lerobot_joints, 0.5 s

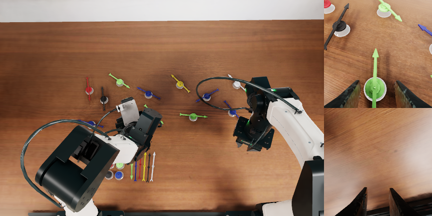R joints 4 91 58 -67 -4 29, 220 -215 89, -18 6 -98, -41 -91 2, 25. L joints -33 105 33 16 -39 -41, 342 151 20, 71 29 -64, 36 -93 -1, 40. Camera 9 28 897, 38 1 -92, 0 -100 -1
{"right_j1.pos": 4.3, "right_j2.pos": 91.2, "right_j3.pos": 58.0, "right_j4.pos": -66.8, "right_j5.pos": -4.4, "right_j6.pos": 28.9, "right_grip.pos": 27, "left_j1.pos": -32.9, "left_j2.pos": 105.0, "left_j3.pos": 33.4, "left_j4.pos": 16.1, "left_j5.pos": -39.4, "left_j6.pos": -41.0, "left_grip.pos": 43}

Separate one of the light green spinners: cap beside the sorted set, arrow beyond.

{"right_j1.pos": 4.3, "right_j2.pos": 91.2, "right_j3.pos": 58.0, "right_j4.pos": -66.8, "right_j5.pos": -4.4, "right_j6.pos": 28.9, "right_grip.pos": 26, "left_j1.pos": -32.2, "left_j2.pos": 105.1, "left_j3.pos": 33.8, "left_j4.pos": 15.5, "left_j5.pos": -38.4, "left_j6.pos": -40.0, "left_grip.pos": 43}
